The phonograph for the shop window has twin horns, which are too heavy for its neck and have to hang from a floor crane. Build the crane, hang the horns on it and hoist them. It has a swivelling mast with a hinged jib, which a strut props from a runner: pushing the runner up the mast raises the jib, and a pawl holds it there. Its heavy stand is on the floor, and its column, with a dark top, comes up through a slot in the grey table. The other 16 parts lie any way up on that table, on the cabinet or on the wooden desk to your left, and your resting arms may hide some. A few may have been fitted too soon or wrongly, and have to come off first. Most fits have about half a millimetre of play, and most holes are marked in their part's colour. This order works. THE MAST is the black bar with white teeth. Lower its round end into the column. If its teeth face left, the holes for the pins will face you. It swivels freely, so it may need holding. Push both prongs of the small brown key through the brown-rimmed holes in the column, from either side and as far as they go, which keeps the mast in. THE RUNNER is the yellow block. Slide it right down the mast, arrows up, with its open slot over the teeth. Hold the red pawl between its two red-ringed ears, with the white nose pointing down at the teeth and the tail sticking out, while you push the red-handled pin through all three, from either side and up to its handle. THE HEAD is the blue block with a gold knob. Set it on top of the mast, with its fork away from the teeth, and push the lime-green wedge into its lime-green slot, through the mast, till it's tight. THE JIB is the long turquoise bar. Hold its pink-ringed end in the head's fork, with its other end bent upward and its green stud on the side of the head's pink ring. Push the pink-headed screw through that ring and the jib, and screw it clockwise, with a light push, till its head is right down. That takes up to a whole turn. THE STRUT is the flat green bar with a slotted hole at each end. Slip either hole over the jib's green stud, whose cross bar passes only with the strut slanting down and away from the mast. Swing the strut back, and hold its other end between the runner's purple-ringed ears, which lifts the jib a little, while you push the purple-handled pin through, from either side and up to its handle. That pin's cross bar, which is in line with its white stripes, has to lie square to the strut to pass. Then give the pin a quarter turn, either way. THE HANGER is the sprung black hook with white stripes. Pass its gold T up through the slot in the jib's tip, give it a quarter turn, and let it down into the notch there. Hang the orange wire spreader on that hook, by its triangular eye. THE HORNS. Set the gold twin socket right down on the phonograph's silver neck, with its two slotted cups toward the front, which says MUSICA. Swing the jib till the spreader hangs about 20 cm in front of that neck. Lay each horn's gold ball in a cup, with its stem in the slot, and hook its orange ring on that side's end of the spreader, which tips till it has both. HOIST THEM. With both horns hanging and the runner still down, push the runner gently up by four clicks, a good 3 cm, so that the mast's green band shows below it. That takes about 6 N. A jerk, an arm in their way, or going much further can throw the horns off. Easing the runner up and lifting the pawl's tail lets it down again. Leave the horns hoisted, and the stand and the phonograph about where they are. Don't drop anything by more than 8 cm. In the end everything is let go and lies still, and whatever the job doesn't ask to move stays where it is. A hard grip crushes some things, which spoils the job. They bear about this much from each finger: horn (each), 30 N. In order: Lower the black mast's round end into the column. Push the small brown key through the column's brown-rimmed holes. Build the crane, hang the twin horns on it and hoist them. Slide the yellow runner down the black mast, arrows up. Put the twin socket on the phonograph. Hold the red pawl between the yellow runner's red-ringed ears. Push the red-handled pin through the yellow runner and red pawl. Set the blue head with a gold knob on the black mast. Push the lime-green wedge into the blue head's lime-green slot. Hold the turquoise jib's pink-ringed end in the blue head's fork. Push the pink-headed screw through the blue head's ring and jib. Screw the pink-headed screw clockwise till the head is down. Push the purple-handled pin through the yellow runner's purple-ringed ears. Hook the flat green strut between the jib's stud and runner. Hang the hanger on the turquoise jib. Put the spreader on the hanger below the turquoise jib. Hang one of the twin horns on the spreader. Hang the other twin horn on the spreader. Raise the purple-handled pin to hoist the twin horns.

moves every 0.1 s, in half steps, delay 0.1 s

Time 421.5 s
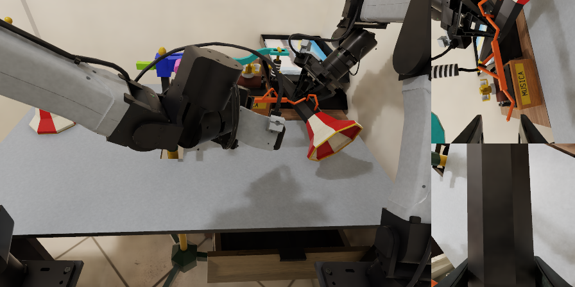C541 R551585393439579491567558546044 L516567360555533577486594469029

R498496499 L500500500
hold
hold
hold
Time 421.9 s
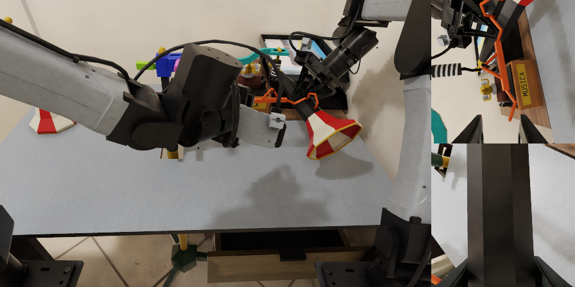C541 R550585393439579491567558546044 L516567360555533577487594469029

hold
R498500499
R496500501502502499500
R489500501502504499500
R484498499500506500500
R479496500499508502500
R475498499499510502500
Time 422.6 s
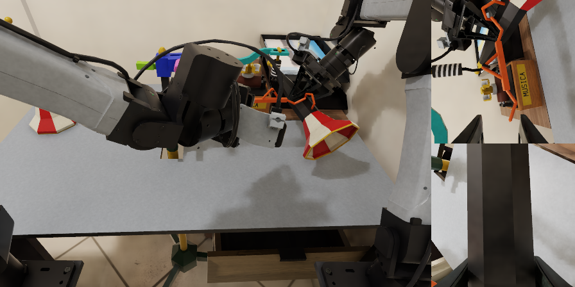C541 R548584394439579494568556546044 L516567360555533577487594469029

R475502499503508503500
R475506499505506506500
R475508499505502506500
R475510499505500506500
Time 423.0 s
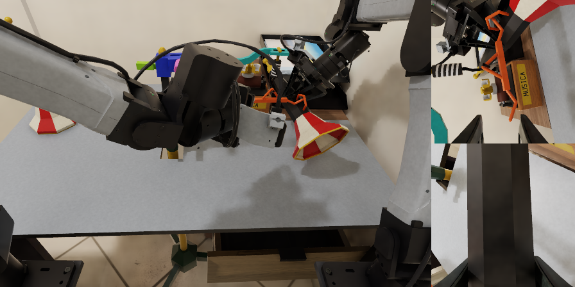C541 R544585394437578499568556547044 L516567360555533577487594469029

R484508499
R488504505499498502500
R493504510498496499500
R491504516
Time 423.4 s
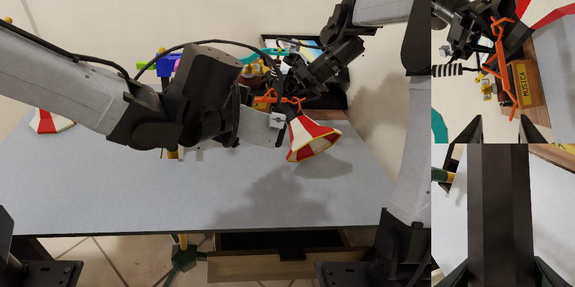C541 R541586394436577500567556549044 L516567360555533577487594469029

R491506524501494498500
R495512515
R498518506494498498500
R501520502494498500500
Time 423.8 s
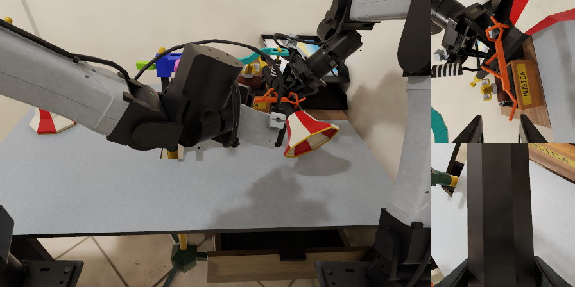C541 R540584396436577501566555551044 L516567360555533577487594469029

R501520502494500500500
R501520502494500498500
R501520502494500498500
R502520501492498500500
R502520501492498500500
R501520504
R502512509
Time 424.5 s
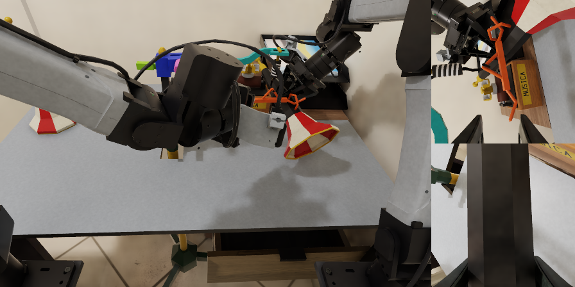C541 R540586395436577498566556549044 L516567360555533577487594469029

R502502507
R501496504
hold
hold
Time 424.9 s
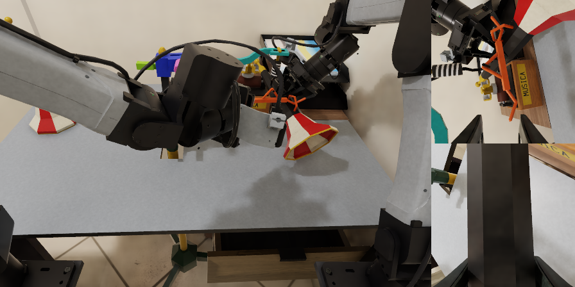C541 R540586396436577498566556550044 L516567360555533577487594469029

hold
hold
hold
R504504499495500496500
R506504495489498495500
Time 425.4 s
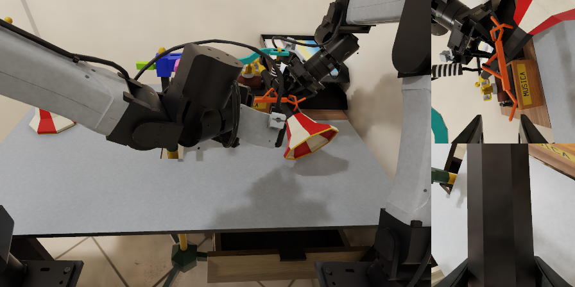C541 R540586395436577497566557550044 L516567360555533577487594469029

R505510497489500495500
R504516499493502494500
R504518499493502494500
R503518497493502494500
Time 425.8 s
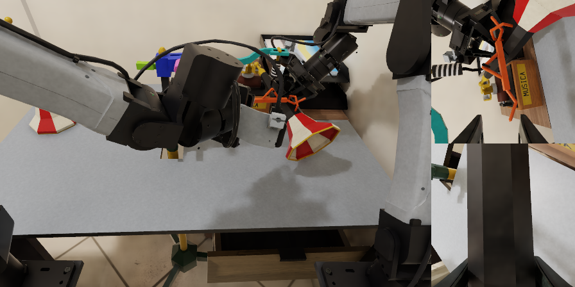C541 R540587395438578493567558547044 L516567360555533577487594469029

R501514498495502496500
R498508499498502499500
R498504499
R496504499
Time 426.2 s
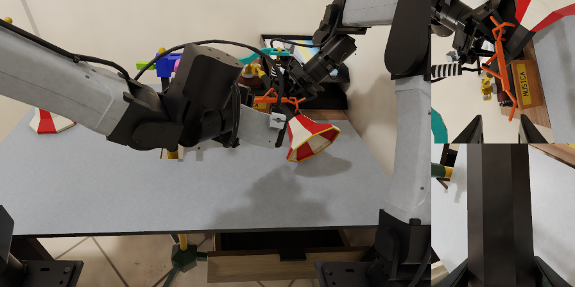C541 R540588395438578492567558547044 L516567360555533577487594469029

R497504497
R497504497
R497504497
R497504497
R499504498
R499504498
R499504498
R499504498
R499502496
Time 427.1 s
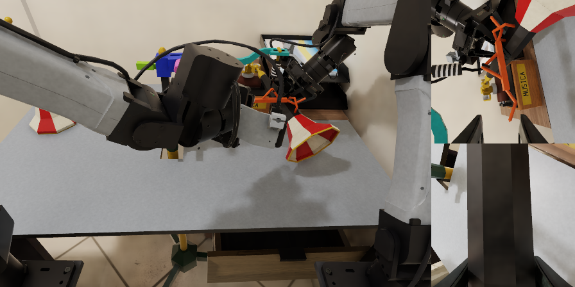C541 R540588395438578492567558546044 L516567360555533577487594469029

hold
hold
hold
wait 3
R499502496499500502500 L490490514500494500500
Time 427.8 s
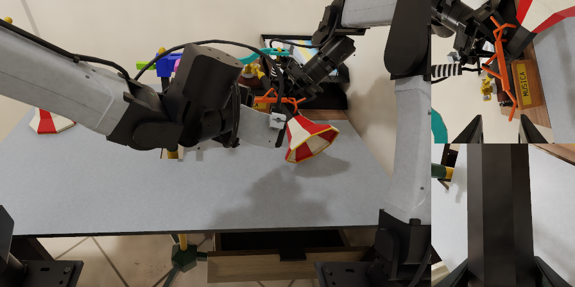C541 R540589395437577492567559545044 L516567360555533577486594469029

R498504491498500506500 L479480523501488498500
R502502492500502508500 L469452535500482492500
R508500494502504509500 L463428539500476485500
R512496495503504505500 L463420539502476480500
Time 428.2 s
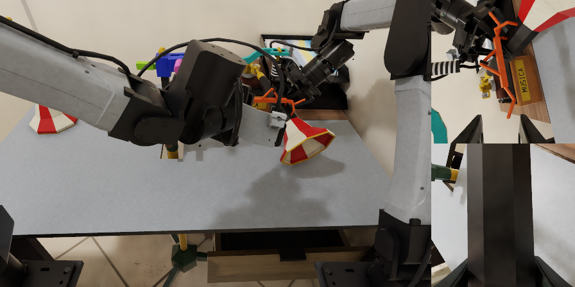C541 R538590394433574492563563545044 L514565363550535579486593467029

R511496497503502505500 L451408540502472471500
R511494499505502506500 L436410539501470469500
R513494500507502506500 L430414540500468466500
R511496499507504506500 L426412538500466465500
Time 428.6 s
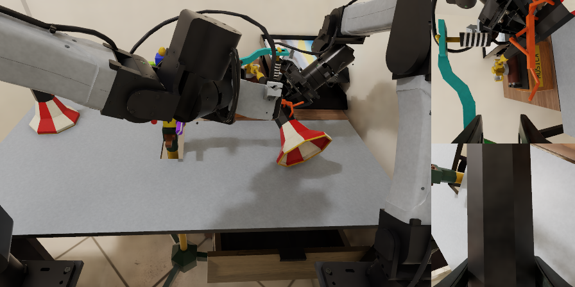C541 R537591394430571493561565545044 L508556367544531584497594467029

R511496499506504508500 L421414535501466463500
R511494497505504506500 L426422532502468465500
R510494501502502501500 L420424530503466463500
R510498503502500494500 L414426529503466463500
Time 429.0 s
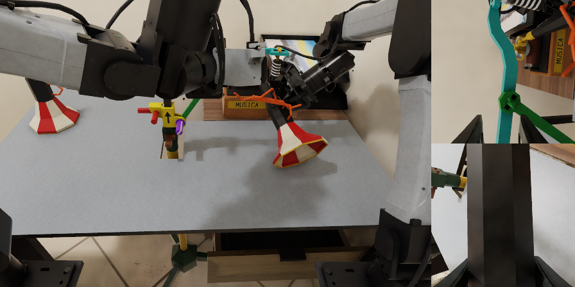C541 R537591394427568495559567546044 L499546371535526590514594468029

R507500506502498492500 L420434524502468465500
R508500507502500492514 L415430520503468463500
R512500508502500492513 L411432519503466461500
R510498507502500494508 L416438517505468464500
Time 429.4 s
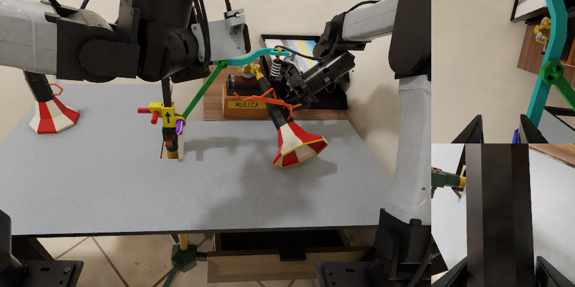C541 R537592394427569495559566546056 L489539375525522594529591471029

R508496507 L412436516507468462500
R508496507 L408440514507466462500
R508496507 L417450513506470466500
R523480513506500495500 L411456511506468464534
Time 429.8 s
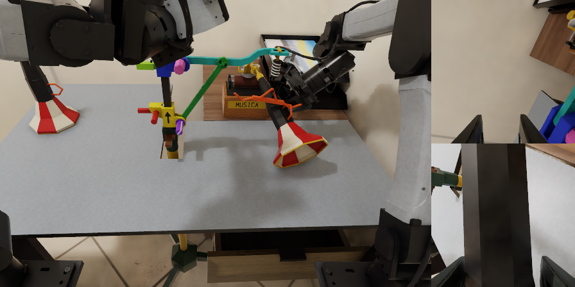C541 R537591394428569495560566546056 L477532377512516598547586480037

R536466519507500496500 L403462511505464462534
R530472519509500498500 L421472508505470468516
R540466512514500502500 L419480507506468466500
R546456499513500504500 L412492509506466464500
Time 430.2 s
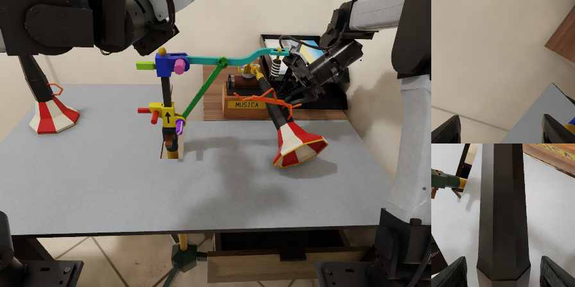C541 R541586396429570497561564546056 L468528378502514599559580487062

R537460501513500504500 L422494508507472471500
R531440509529500507500 L421502508507470469500
R521420506539502508500 L417506511508466467500
R518402503549502510500 L408518516509460463500
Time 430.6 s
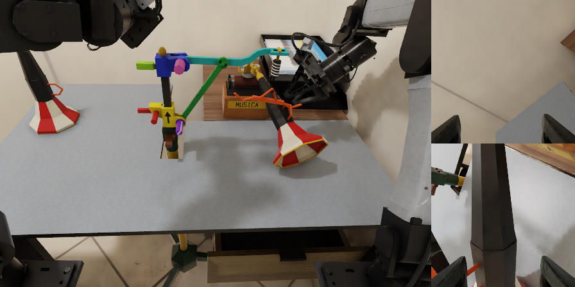C541 R547582396428570502561562549056 L458527381490512599570571499062

R513402498550504513500 L405524518510458461500
R504418495548502514500 L406540520510458461500
R498432491544502515500 L409550525511458462500
R492440491542502514500 L415562527513458464500
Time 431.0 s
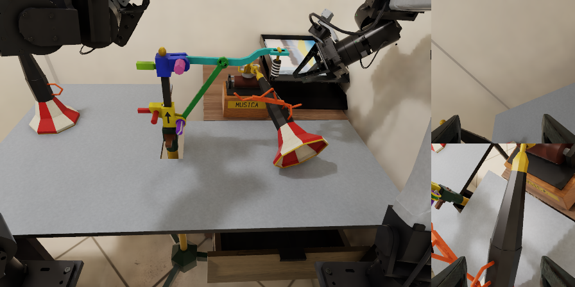C541 R549569398426563523561548564056 L445529385471510595580557518062

R490442491539502516500 L417574527510460467500
R491454487525502514500 L434564518507470475500
R494472484509502511500 L437562515507472475500
R498486487502500509500 L437566517509472476500
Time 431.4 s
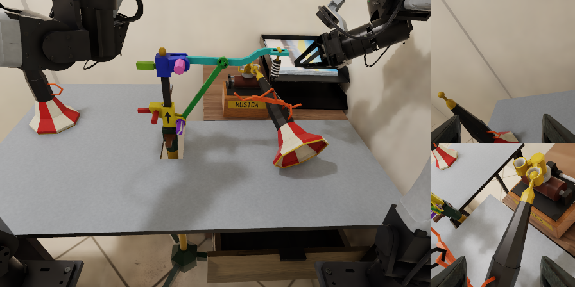C541 R548562398424555534559538571056 L436537389458510590583544534062

R500492492500500506500 L436572519509472478500
R500492492 L435580516506472479500
R500494492 L431582513509474478500
R500494492 L428584512509472476500
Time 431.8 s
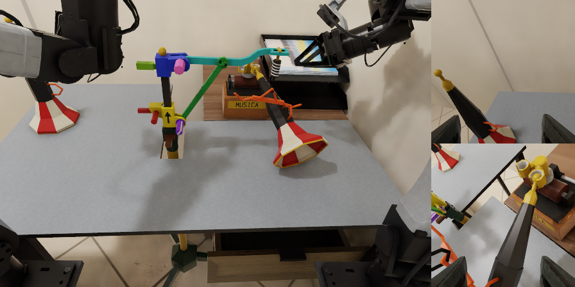C541 R548562398423554534559538571056 L427547394447511584582533547062

R500494492 L446566505505480483500
R499494496 L446562500507480483500
R499494498 L438564498511478483500
L425580499510474482500
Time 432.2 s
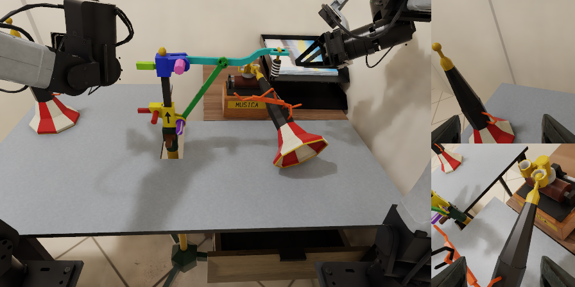C541 R548561397422553534558539571056 L420555396440512579579523556062

L441566495503480488500
L437558494508480486500
L428554495513476483500
L420564495513474483500
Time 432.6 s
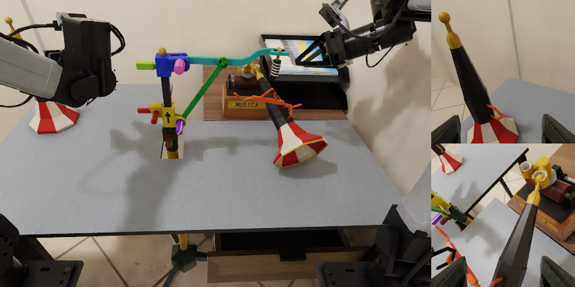C541 R548561397422553534558539571056 L411563397433512573574514566062

L420566497511476484500
L423558498510480486500
L429552500507482490500
L442546499505488491500
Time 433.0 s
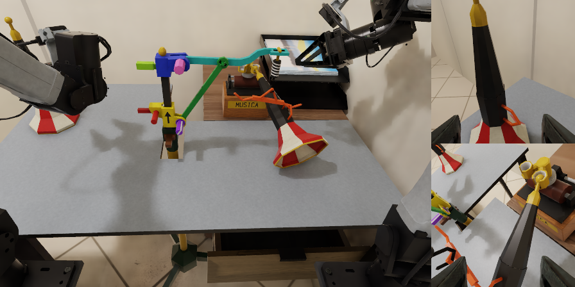C541 R548561397422553534558539571056 L400570399425512565566505575062

L459538496502492492500
L466528500500498494500
L469522505
L471518508
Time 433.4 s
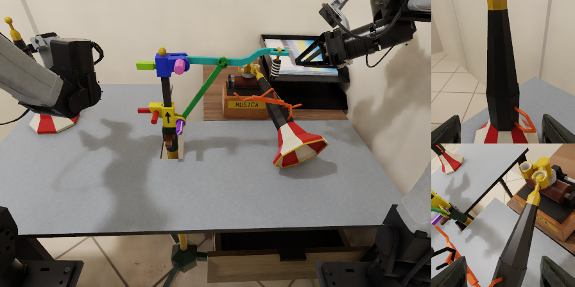C541 R548561397422553534558539571056 L394573399423513562563503578062

L476514510499502498500
L482506511
L485498514505504497500
L485492516507504498500
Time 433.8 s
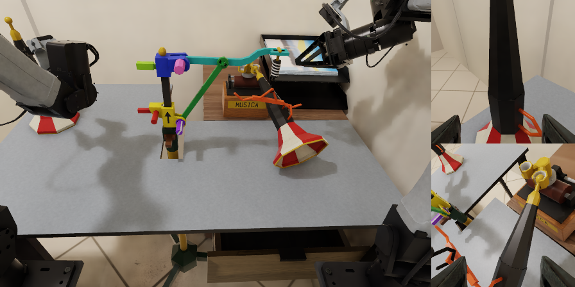C541 R548561397422553534558539571056 L392574401423514562563502578062

L485494516505504497500
L486498512
L489500507
L491502503
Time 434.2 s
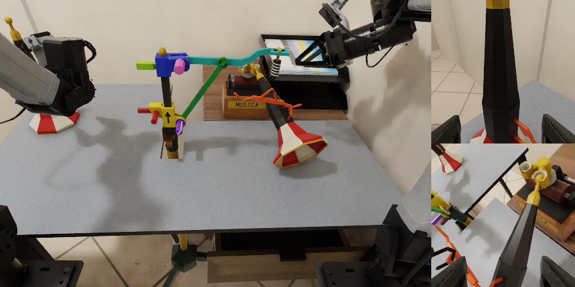C541 R548561397422553534558539571056 L392573403424513564564500577062

L491502502
L489502501
L489502501
L491502502
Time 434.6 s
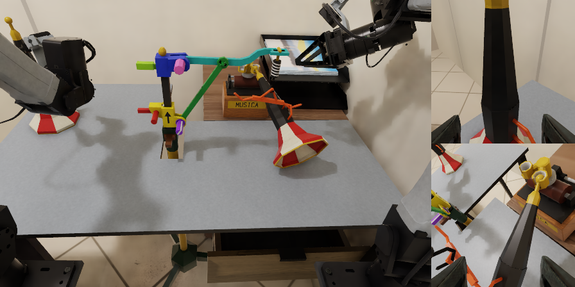C541 R548561397422553534558539571056 L391574403424513564564500577062

hold
hold
hold
hold
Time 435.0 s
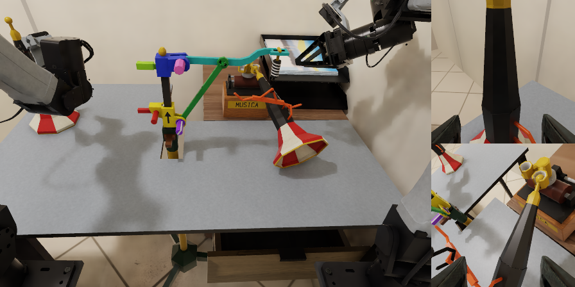C541 R548561397422553534558539571056 L390574403424514564565500576062

hold
L495502503
L490504505498498499500
L478502518497498497500
L469498528497498495500
L476496524
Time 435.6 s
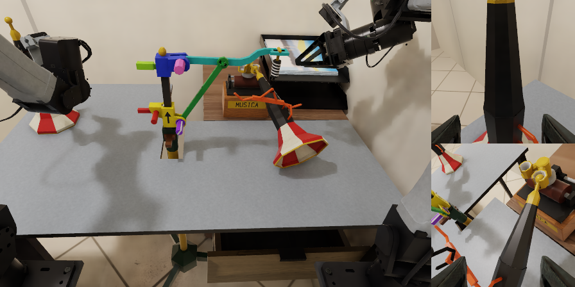C541 R548561397422553534558539571056 L386574406423515562563501578062

L481498523
L484502525
L481504523
L484502520499500498500
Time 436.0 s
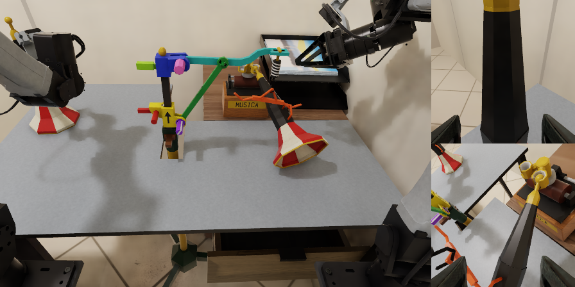C541 R548561397422553534558539571056 L383575409423516562563501578062

L487500517
L491498516
L490500514
L490500514
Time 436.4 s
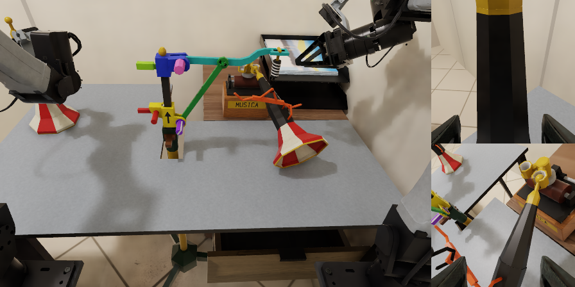C541 R548561397422553534558539571056 L381575411423517562563500578062

L488500513
L493498510
L498500508
L501500504
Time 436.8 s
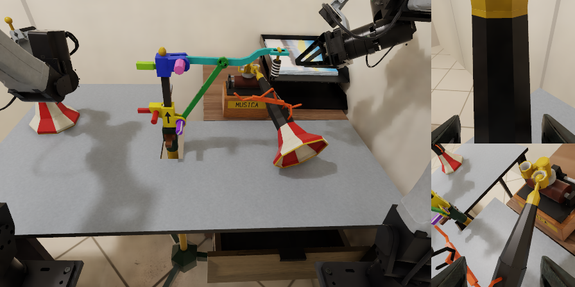C541 R548561397422553534558539571056 L379575412423517562563500578062

L501500504500500500495
L501500502500500500495
L501498502500500500490
L501498502500500500490
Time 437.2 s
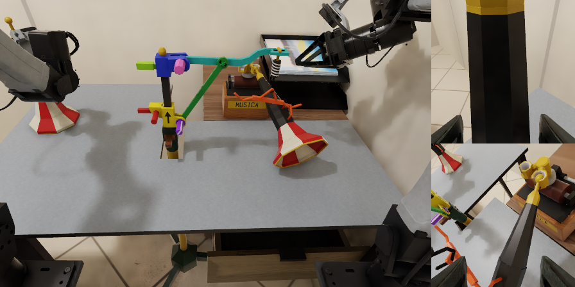C541 R548561397422553534558539571056 L379575412423517562563500578055

L499498502500500500490
L500500500500500500490
L500502500500500500490
L500502500500500500490
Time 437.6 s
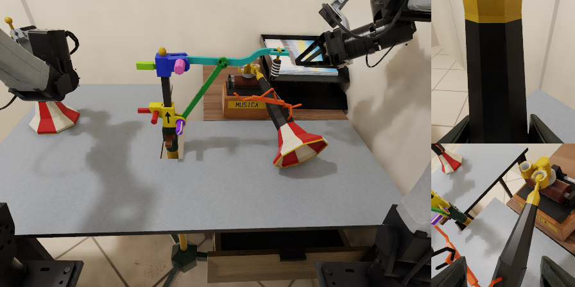C541 R548561397422553534558539571056 L379575413423517562563500578039

L500502500500500500490
L501502498500500500495
L500502500500500500495
L500502500500500500495
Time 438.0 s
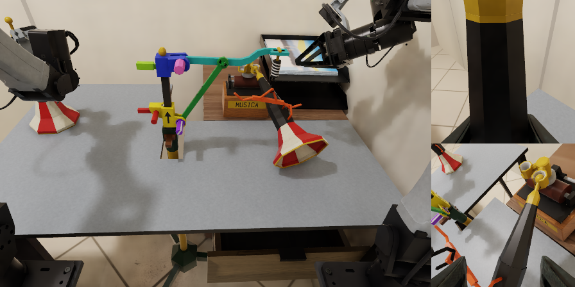C541 R548561397422553534558539571056 L379575413423517562563500578039

L501502498500500500505
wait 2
L501488498
L501474496502500501500
L504468499
L506464502500502500500
L524460524501510498500
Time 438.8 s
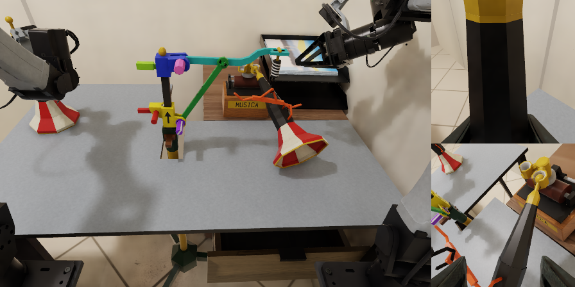C541 R548561397422553534558539571056 L379574413423518562563501578039

L543456546504516495500
L554454564507522492500
L553456560511520493500
L561468562509522490500
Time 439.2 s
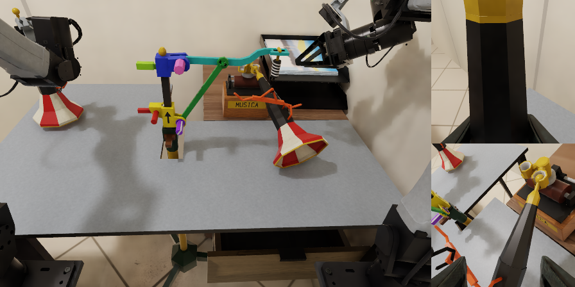C541 R548561397422553534558539571056 L384570422429521568569502572039

L567476562505522489500
L575470570506526487500
L561468554509520490500
L562464550510520488500
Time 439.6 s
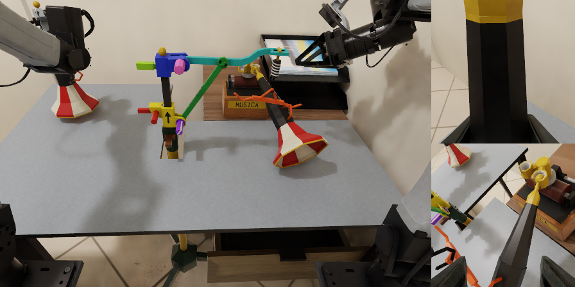C541 R548561397422553534558539571056 L393569431438525574577500564039

L569468550505520489500
L580464559506524487500
L566466545508520488500
L569466541508520488500
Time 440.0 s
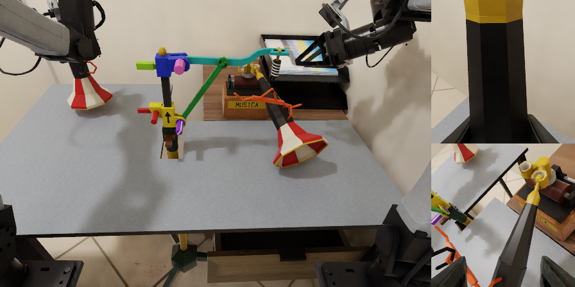C541 R548561397422553534558539571056 L401567438447528580583498556039

L573466541504520487500
L588464549504524487500
L573466536508518488500
L576466533506518487500
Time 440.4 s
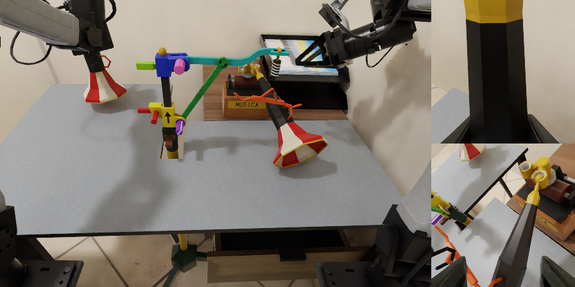C541 R548561397422553534558539571056 L411566444456532584588496548039

L580468532502520486500
L593460538505524485500
L575462529506518485500
L579466523505520485500
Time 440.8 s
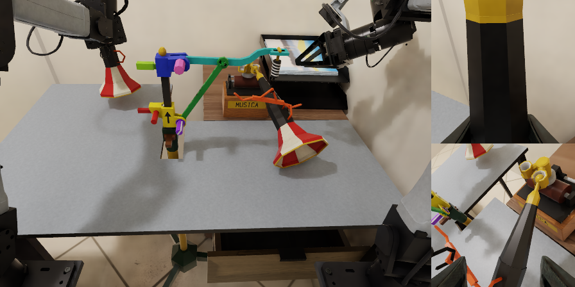C541 R548561397422553534558539571056 L421564449465536587592493539039

L584468521503520484500
L599466523501524484500
L583468516504518487500
L586470511502520486500
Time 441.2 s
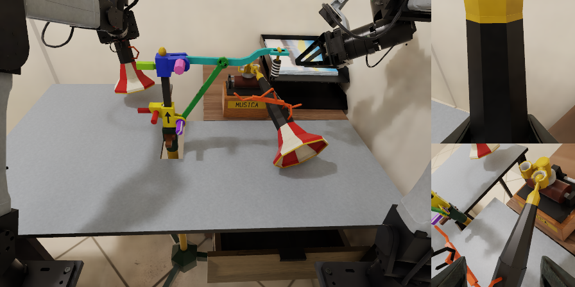C541 R548561397422553534558539571056 L433563452477540589595489529039

L588476507498522485500
L600474509497526482500
L582474506500520485500
L586478498498522485500
